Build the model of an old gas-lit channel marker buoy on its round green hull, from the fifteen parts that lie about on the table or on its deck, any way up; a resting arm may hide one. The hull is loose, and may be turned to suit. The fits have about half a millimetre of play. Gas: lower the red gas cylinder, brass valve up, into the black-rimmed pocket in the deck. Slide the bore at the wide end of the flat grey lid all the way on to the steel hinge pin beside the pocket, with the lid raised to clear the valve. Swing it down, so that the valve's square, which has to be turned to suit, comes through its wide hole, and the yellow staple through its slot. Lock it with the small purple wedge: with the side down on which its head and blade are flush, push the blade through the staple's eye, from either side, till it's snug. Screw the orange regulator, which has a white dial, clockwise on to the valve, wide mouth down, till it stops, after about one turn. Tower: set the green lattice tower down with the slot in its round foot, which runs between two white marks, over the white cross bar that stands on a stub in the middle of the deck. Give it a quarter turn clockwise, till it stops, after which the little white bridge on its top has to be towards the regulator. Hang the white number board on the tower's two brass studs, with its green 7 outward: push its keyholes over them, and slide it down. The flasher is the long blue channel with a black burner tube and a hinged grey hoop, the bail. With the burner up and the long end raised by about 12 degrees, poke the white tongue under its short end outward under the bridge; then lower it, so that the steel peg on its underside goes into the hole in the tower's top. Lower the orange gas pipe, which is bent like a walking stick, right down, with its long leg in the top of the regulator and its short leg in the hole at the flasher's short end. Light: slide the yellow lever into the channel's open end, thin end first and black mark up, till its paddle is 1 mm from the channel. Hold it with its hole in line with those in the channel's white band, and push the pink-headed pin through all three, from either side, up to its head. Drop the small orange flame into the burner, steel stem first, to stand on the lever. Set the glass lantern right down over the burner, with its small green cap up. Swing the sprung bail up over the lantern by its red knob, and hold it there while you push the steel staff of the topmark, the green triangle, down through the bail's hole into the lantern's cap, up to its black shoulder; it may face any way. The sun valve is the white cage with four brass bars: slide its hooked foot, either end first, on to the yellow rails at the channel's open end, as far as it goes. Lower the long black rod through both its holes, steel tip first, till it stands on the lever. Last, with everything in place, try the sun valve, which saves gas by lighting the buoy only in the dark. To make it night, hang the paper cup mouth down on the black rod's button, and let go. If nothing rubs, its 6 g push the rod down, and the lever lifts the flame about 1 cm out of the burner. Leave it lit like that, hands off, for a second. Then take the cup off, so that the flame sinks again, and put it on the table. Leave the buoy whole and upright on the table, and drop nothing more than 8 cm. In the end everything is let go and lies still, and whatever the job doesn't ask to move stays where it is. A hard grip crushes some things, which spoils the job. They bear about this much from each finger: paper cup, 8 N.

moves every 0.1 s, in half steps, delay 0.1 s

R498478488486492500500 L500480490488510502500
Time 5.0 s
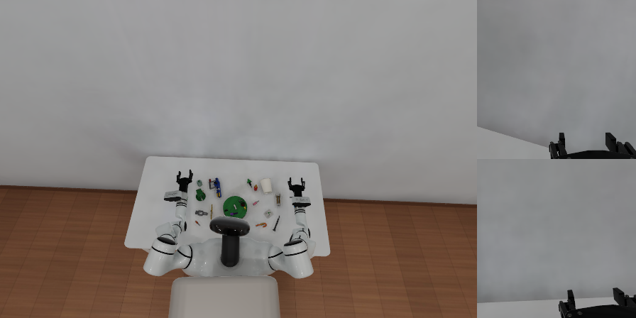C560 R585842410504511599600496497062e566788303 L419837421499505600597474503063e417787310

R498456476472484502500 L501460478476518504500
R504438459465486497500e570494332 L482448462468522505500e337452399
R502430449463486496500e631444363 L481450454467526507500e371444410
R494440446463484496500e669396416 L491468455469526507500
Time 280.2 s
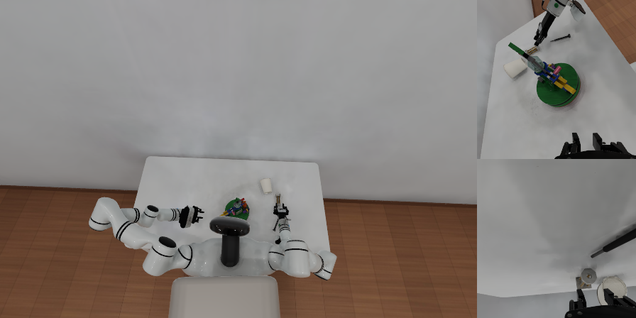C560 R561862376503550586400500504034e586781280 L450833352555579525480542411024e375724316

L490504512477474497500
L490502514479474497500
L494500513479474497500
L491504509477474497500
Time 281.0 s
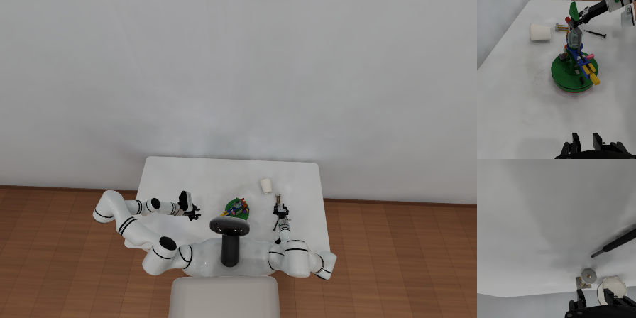C560 R561862376503550586400500504034e586781280 L445835356550585519523507403024e379721322

L496502511477470497500
L496502511478472499500
L496504511478472499500
L496502513480474499500
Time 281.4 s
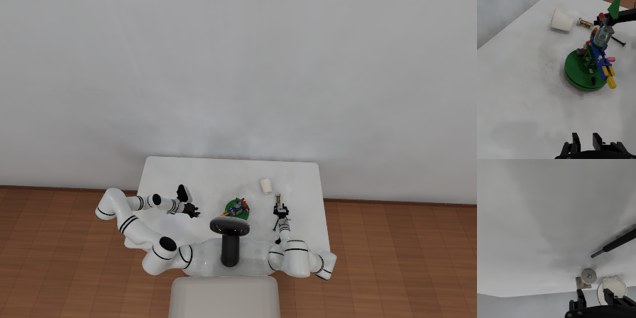C560 R561862376503550586400500504034e586781280 L443836358547587515546490412024e381720324

L498502510480472499500
L498502512478470499500
L498504510478474499500
L499502508488486500500
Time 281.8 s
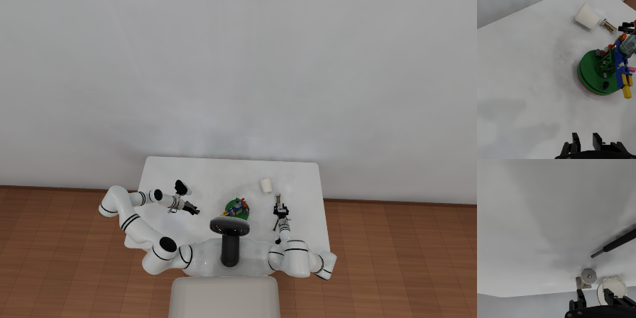C560 R561862376503550586400500504034e586781280 L442837361545589510564476427024e383721327

hold
hold
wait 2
R498510516
R499518531
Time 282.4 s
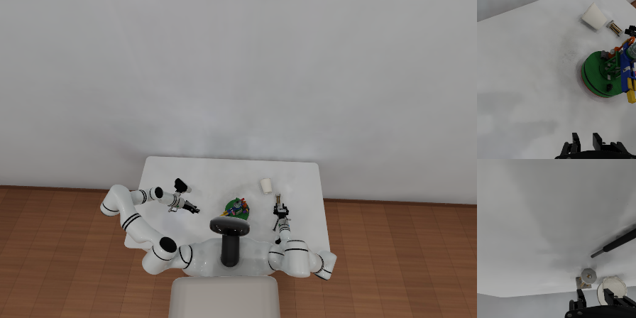C560 R561862377503550586400500504034e585781280 L442837361545589509567474430024e384721328

R496514527
R495512521
R497512521
R497510521
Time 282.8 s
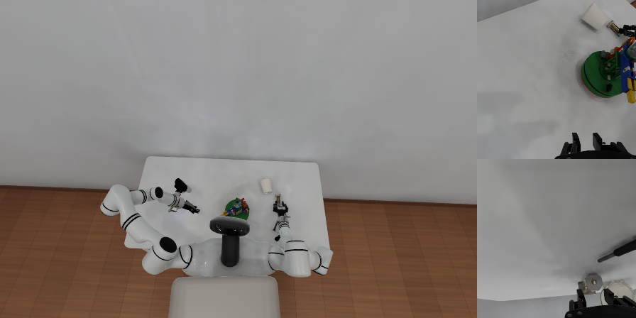C560 R562865382503550586400500504034e583783285 L442837361545589509567474430024e384721328

R496508517
R496508513
R497504509
R497504509
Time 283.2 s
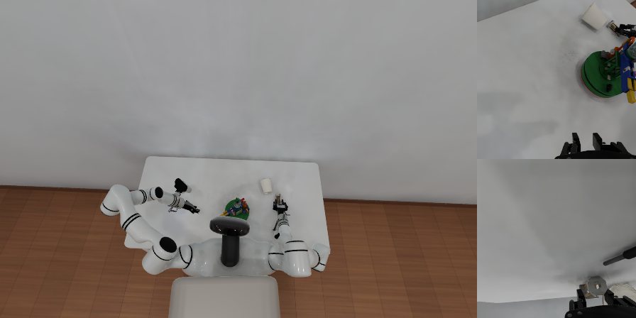C560 R562867385503550586400500504034e582784288 L442837361545589509567474430024e384721328

R500506510
R498506512
R497504509500498500473
R496502503500498500473
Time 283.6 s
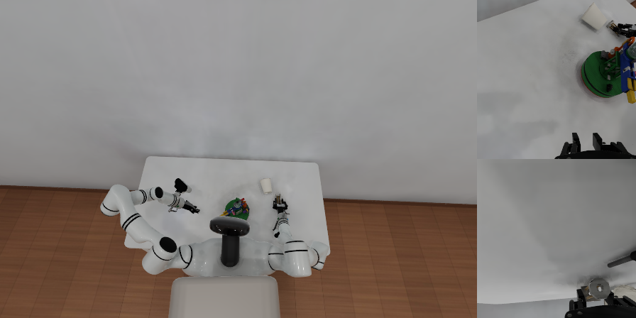C560 R562868387503550586400500504029e581784289 L442837361545589509567474430024e384721328

R498500500500500498484
R500500498500500498491
R498502498500502502491
R498502498500500502491
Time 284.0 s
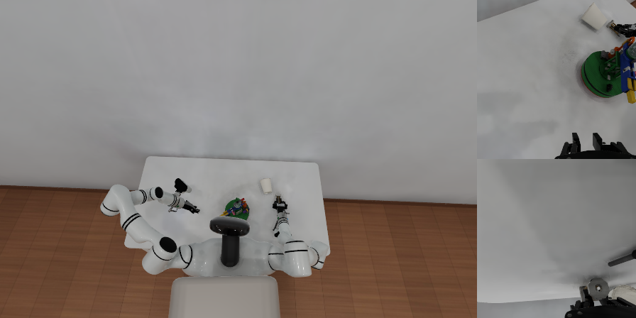C560 R561868387503550586400500503017e581785290 L442837361545589509567474430024e384721328

hold
hold
hold
hold
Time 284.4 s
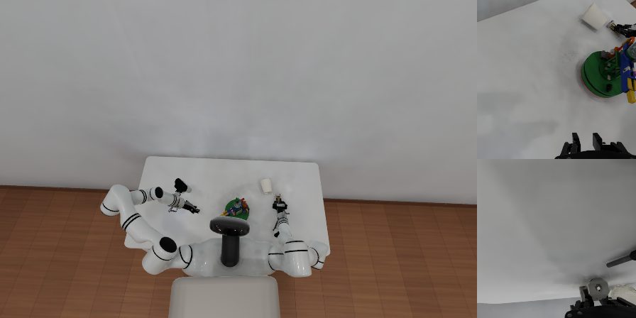C560 R561868387503550587400500503017e581784289 L442837361545589509567474430024e384721328

R500468500
R500436498498500500490
R496406499487504508490
R493396495475508512490
R488380500474508516490
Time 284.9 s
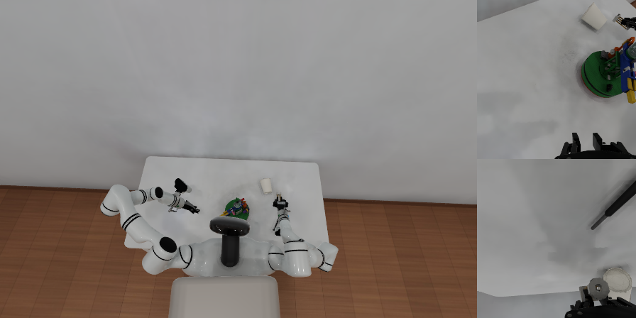C560 R560856386503558582400499505017e590777289 L442837361545589509567474430024e384721328

R486378504475504512490
R491378505475504510490
R489378506475502510490e532382576
R486378504475502508490e518378566
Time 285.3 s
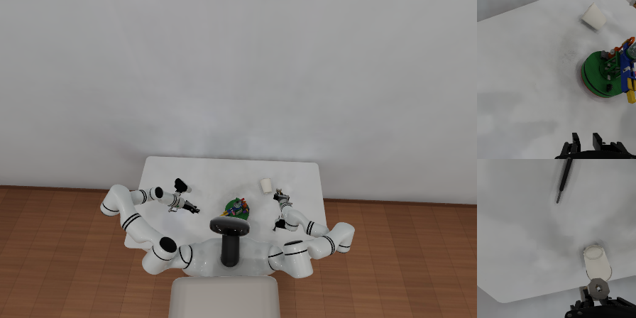C560 R557834384500574567401490511016e601756304 L442837361545589509567474430024e384721328

R484384498473506508490
R467392493473508510490
R452396491475510510490
R446424490481512507490
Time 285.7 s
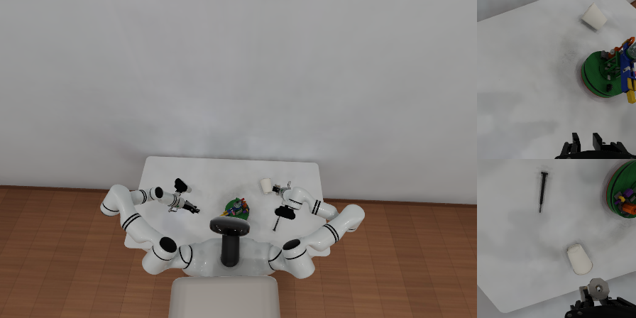C560 R551812381495587548403484520016e601733316 L442837361545589509567474430024e384721328

R444446490487512506490
R439458483485510508490
R461474494493506505490
R460478492493506505490
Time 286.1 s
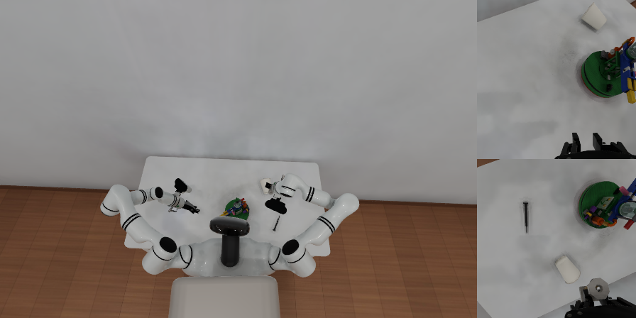C560 R540802377494592538406481530016e594725326 L442837361545589509567474430024e384721328

R448476480487512506490
R433468482487512508490
R458478490493504505490
R458484488493506505490
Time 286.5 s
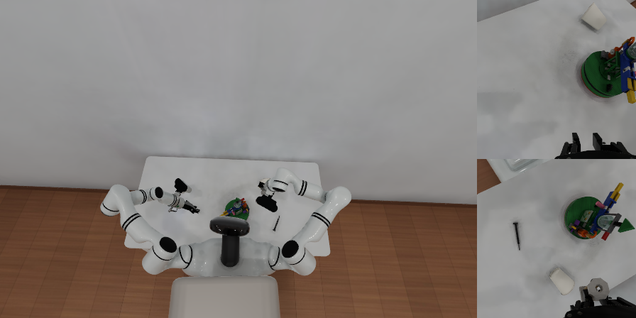C560 R530798374492595531410480539016e586723333 L442837361545589509567474430024e384721328

R446484480487514506490e454504533
R430480476487512508490e445502537
R455488485493506505490
R455494485493506505490
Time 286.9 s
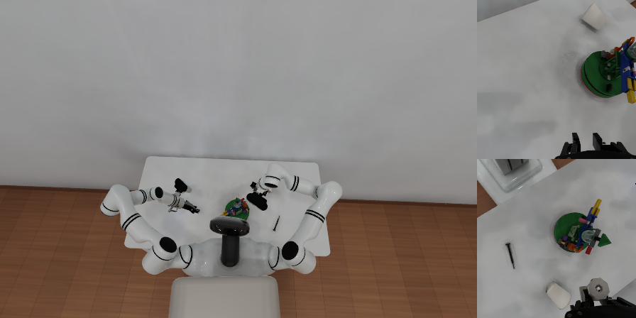C560 R520795370490597524415479548016e579723338 L442837361545589509567474430024e384721328

R444496480489512506490
R429494474487512508490
R457496484493506505490
R457502484493506505490
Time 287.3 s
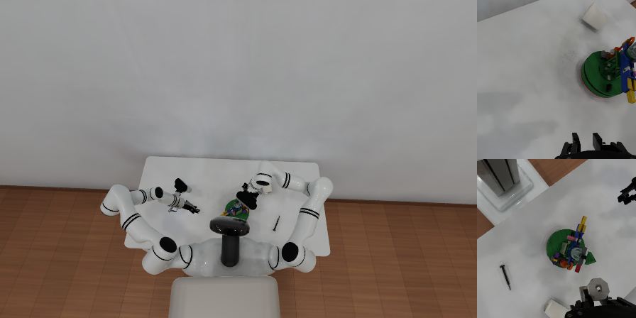C560 R509794366487598517420479556017e571723342 L442837361545589509567474430024e384721328

R442506478489514508490
R429506472487514508490
R455502483493506505490
R455508483491506505490
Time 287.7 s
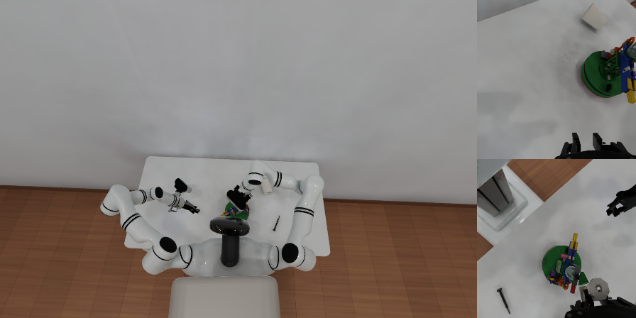C560 R499795362483598511426480565017e563724345 L442837361545589509567474430024e384721328

R444518480485514508490
R433520474483514511490
R442534476482512513490
R448548478478512513490
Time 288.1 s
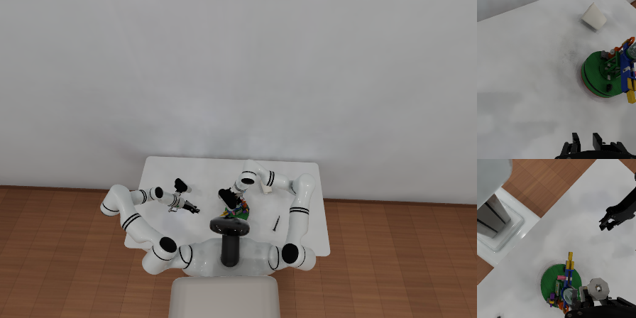C560 R487798358477597503434482573017e557728346 L442837361545589509567474430024e384721328

R465544483481512509490
R472550488481510511490
R476562489478510513490
R484560490479510511490
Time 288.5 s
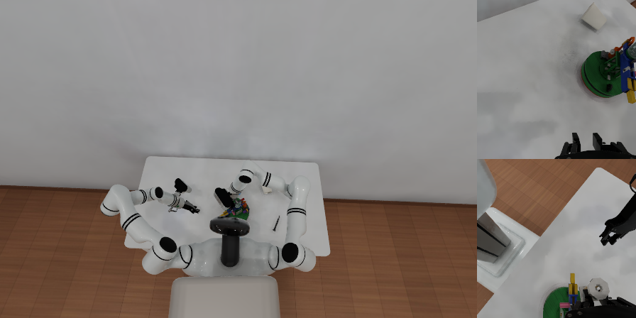C560 R480808355469595491441488580017e556737346 L442837361545589509567474430024e384721328

R484558490479508511490
R484558490479508511490
R486554490479510509490
R489536492485506506490
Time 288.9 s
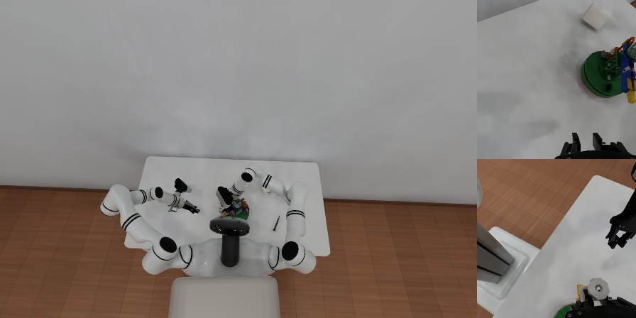C560 R477820353461590480446495584017e556747344 L442837361545589509567474430024e384721328

R495530495492504503490
R495528497
R498526498
R498520498498500502490
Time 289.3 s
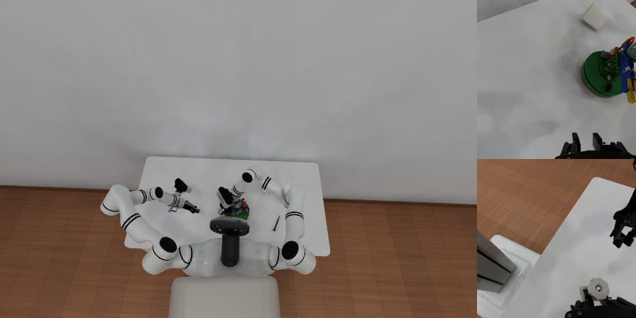C560 R476826353458588477448498585017e555752343 L442837361545589509567474430024e384721328

R500516500
R500516500498502500490
R498516498
R500516498
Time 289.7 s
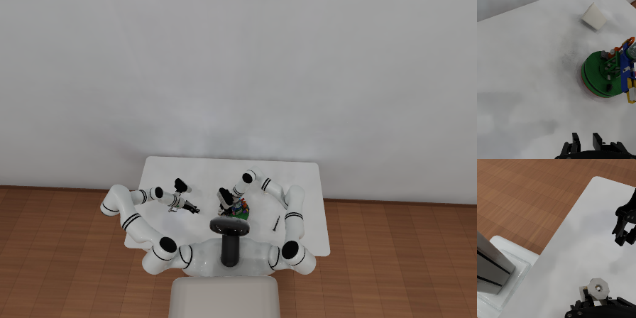C560 R476829353457587476448498585017e555754342 L442837361545589509567474430024e384721328

R500512500498500500490
R500506500
hold
hold
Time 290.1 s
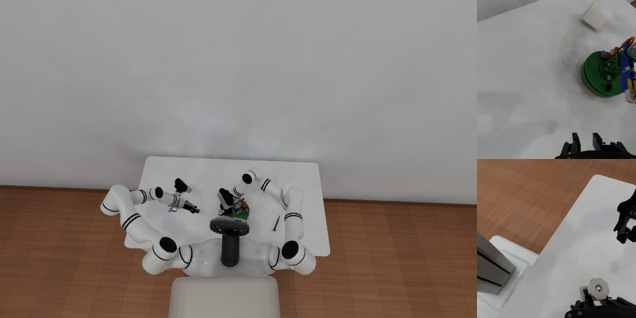C560 R476831353457587476448498585017e554755342 L442837361545589509567474430024e384721328

hold
R502500500498502500490
R504500501
R507500503
R507500503
R507500503
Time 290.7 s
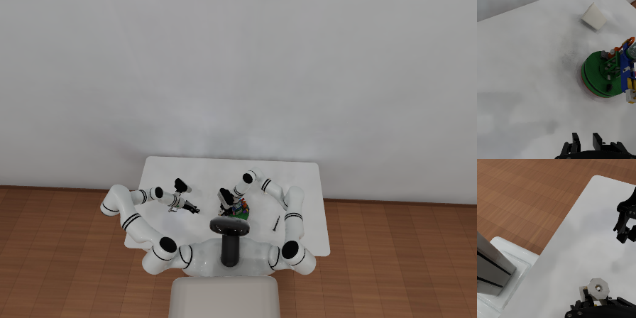C560 R476831353457587475448499586017e554755342 L442837361545589509567474430024e384721328

R509500505
R511500506
R513502508
R511502506
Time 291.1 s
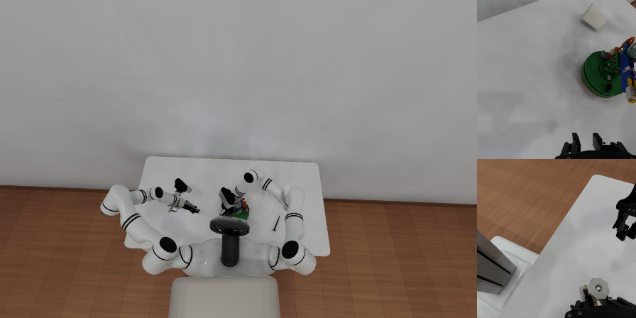C560 R478831353457587475448499586017e555755342 L442837361545589509567474430024e384721328

R507502505
hold
hold
hold
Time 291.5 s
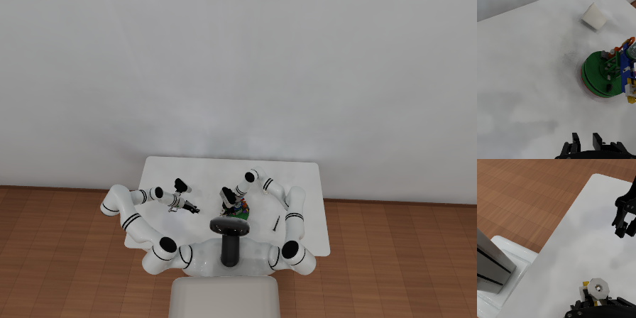C560 R478832354457587475449499586017e556755342 L442837361545589509567474430024e384721328

hold
R507500503
R511500506500500498490
R513500508
R511498508
R511498508
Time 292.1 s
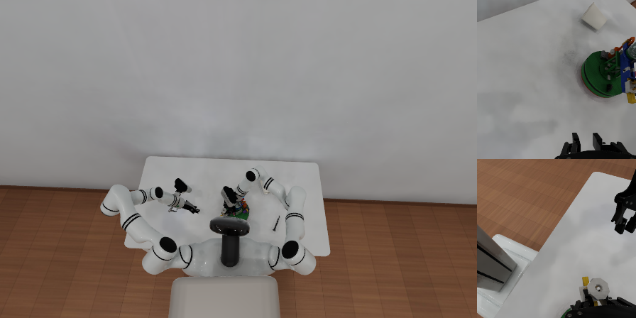C560 R481832355457587475448500586017e556755342 L442837361545589509567474430024e384721328

R512500510
R507500505
hold
hold
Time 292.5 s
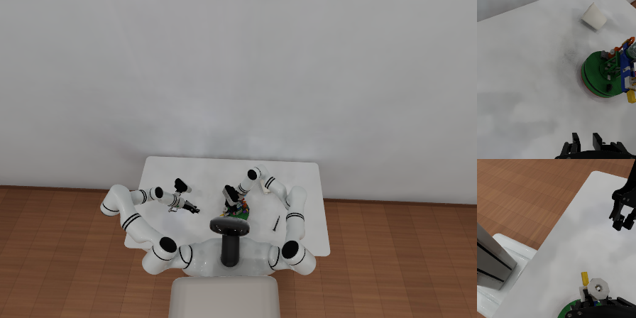C560 R482831356457587475448500586017e557754342 L442837361545589509567474430024e384721328

hold
R502500502500500498517
R502500502500500498517
R500500500500500500513
hold
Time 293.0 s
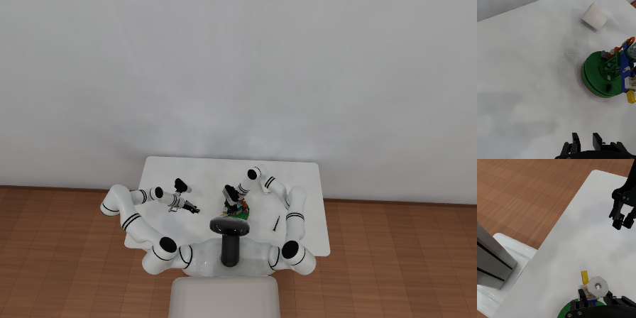C560 R482831356458587475449500586031e557754342 L442837361545589509567474430024e384721328

hold
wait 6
R511478506
R520456513
R529436516497508496489
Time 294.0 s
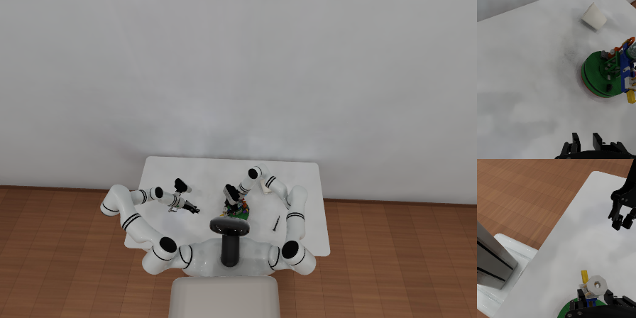C560 R484829357458587475449500586033e558753342 L442837361545589509567474430024e384721328

R532428513495514493489
R526432508494522489493
R521440503494530485500
R520444497494530485500
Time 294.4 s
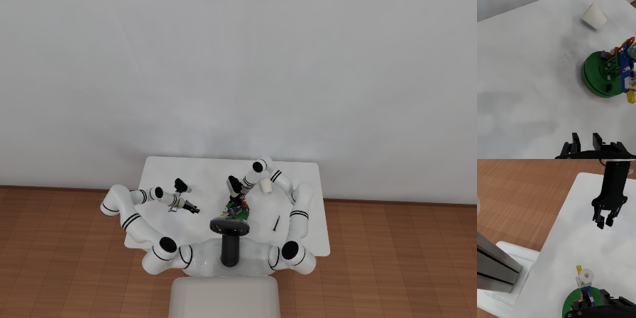C560 R489815359460588476463508593022e562745344 L442837361545589509567474430024e384721328

R522448497494530485500
R527458494494530485500
R529466494494532487500
R535474493494532487500
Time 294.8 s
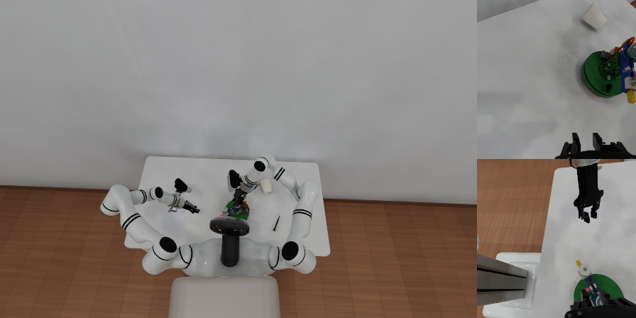C560 R493806358464591480489517598022e566738344 L442837361545589509567474430024e384721328

R539480492494532487500
R545490489494534487500
R547496489494534487500
R549500489494534487500
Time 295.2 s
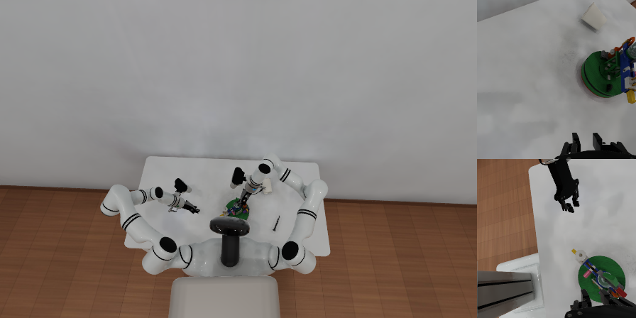C560 R501802356468594484517522596022e571733342 L442837361545589509567474430024e384721328

R551500488494534487500
R551502486496534486500
R551504486496534486500
R549508489496534488500
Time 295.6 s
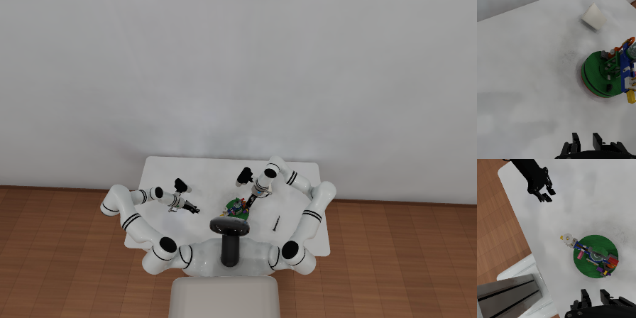C560 R510802353474596488544523587022e578730339 L442837361545589509567474430024e384721328

R549508489496534488500
R551510488496534488500
R549512489497536490500
R549516489498536490500
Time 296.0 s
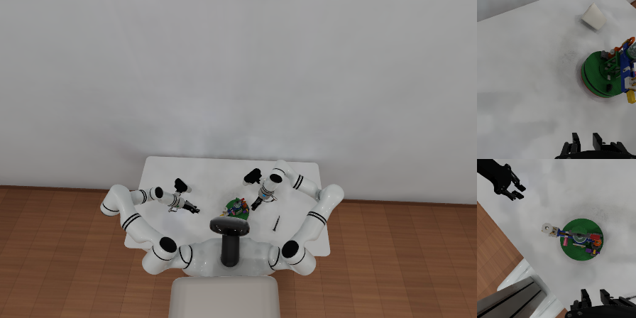C560 R520804351479597491567521571022e584728335 L442837361545589509567474430024e384721328

R551518488498536488500
R551518486498536490500
R549520487498536490500
R551524486498536490500
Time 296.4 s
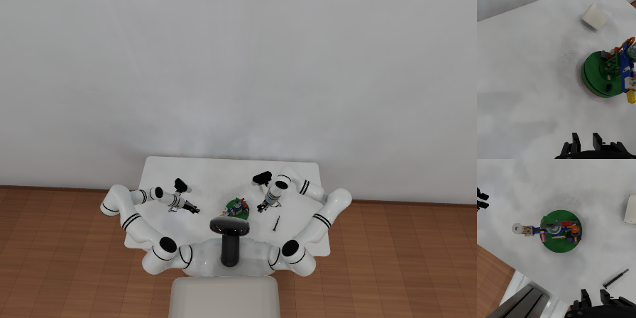C560 R530808349484599495586516549022e590727330 L442837361545589509567474430024e384721328

R547524487501534492500
R547530487501536492500
R547534487498536490500
R544542485498536490500
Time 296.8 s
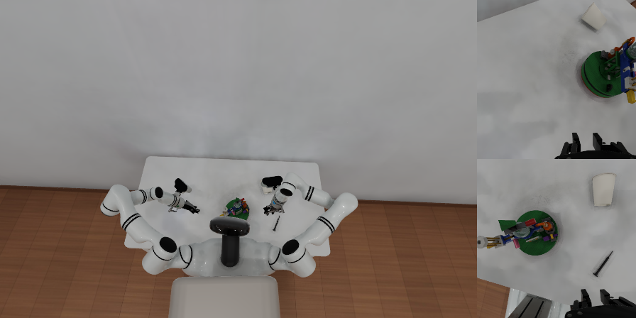C560 R539813346490599498597510523022e595727325 L442837361545589509567474430024e384721328

R541548488501536492500
R532558487501532494500e514540484
R525566488501528496500e510552486
R514556484499522496500
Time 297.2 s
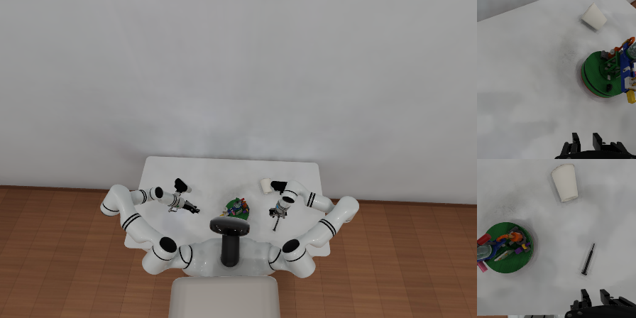C560 R547824345496600502600504497022e598732322 L442837361545589509567474430024e384721328

R508558489500518498500
R503566495502516500500
R505572491500520498500
R501548492500512500500
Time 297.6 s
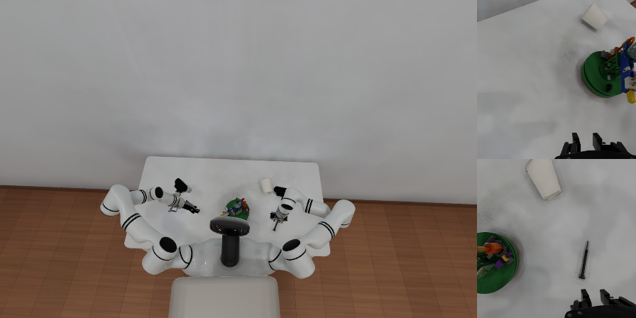C560 R550837344499600504598502482022e598741320 L442837361545589509567474430024e384721328

R499548494500510500500
R506562497502516498500
R503568491500518498500
R499548492500512500500
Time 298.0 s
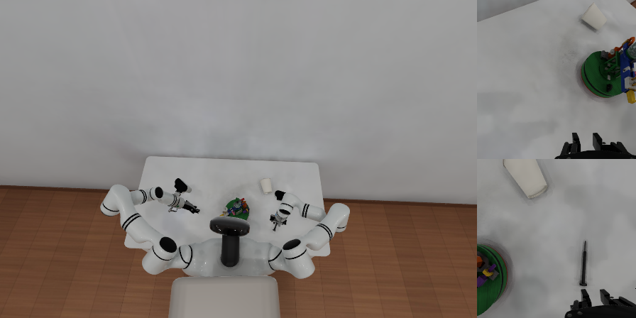C560 R552848344501600505596500472022e597749319 L442837361545589509567474430024e384721328

R499540494500510500500e492542485
R501540496500510498500e491540483
R503538491498510498500
R501530494500508500500
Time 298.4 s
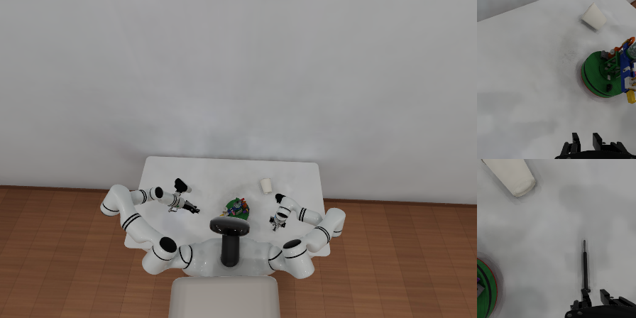C560 R552857343502600505594500465022e595757316 L442837361545589509567474430024e384721328

R502524498500508500500
R499520496
R500516498500504500500
R501516496
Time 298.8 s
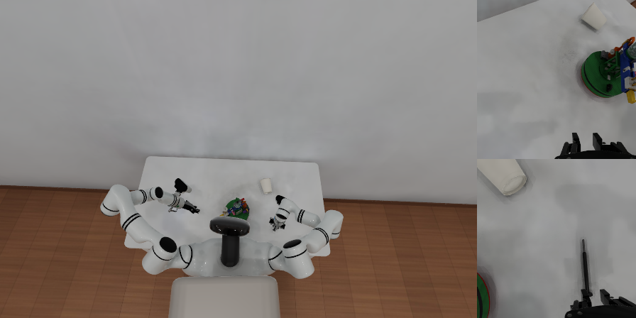C560 R553861343503600505592499461022e594760315 L442837361545589509567474430024e384721328

R501516496500504500500
R501516496500506498500
R500510498
R499504496
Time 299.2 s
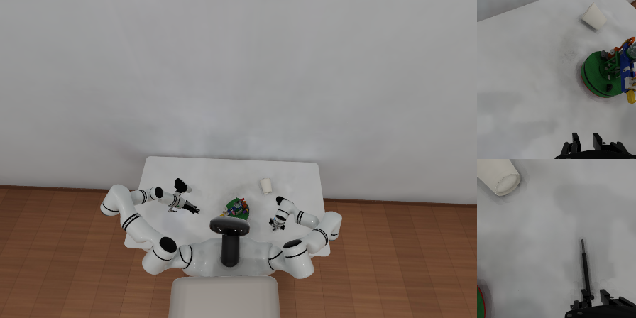C560 R553864343504600506591499458022e593762315 L442837361545589509567474430024e384721328

hold
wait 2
R502514498
R500524500500498502500
R498524500
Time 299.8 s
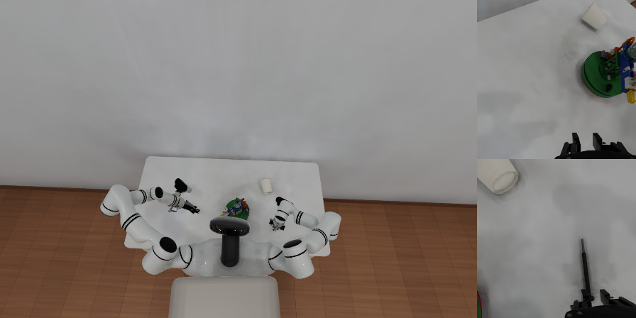C560 R553866343504600505591499458022e592763314 L442837361545589509567474430024e384721328

R500520500
R500516500
R500514500
R498514500
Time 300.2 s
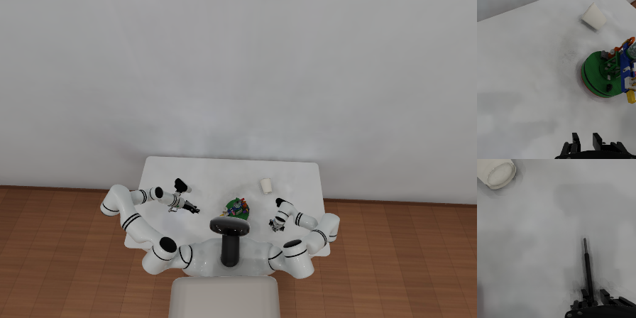C560 R553870343503600506591500458022e592765313 L442837361545589509567474430024e384721328

R498516500
R498510500
R500504500
R500504502
